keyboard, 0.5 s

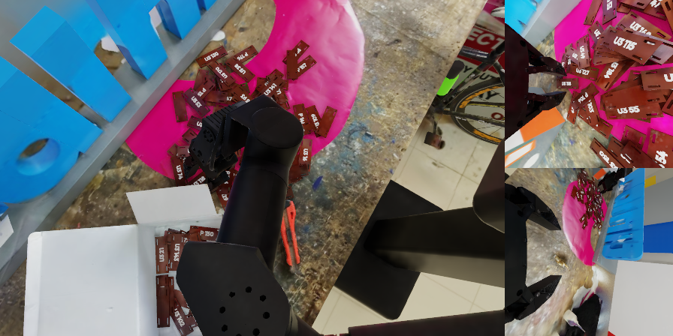R 436 573 618, -81 58 14, 17 -1 99, 103. L -118 729 125, -36 90 -24, 61 4 -79, 40. Camera 753, 1 98 21, 100 -1 0

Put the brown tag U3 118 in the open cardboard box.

L> a2 f5 s1 x2
